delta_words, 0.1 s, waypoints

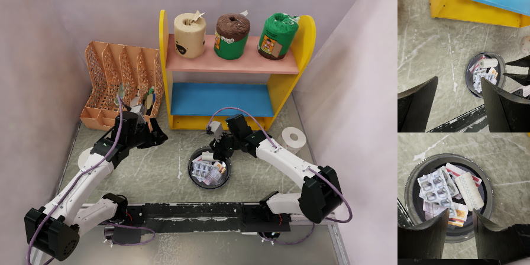R 111 830 405, -61 76 23, 47 12 87, 37. L -130 749 429, 43 59 68, 85 -51 -9, 68. Camera 944, 4 85 52, 100 -4 0

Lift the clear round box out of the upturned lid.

R right 17 down 9 near 11 tipnear 5 cw 17 tipright 4 close 2 L left 1 tipaway 0 close 1
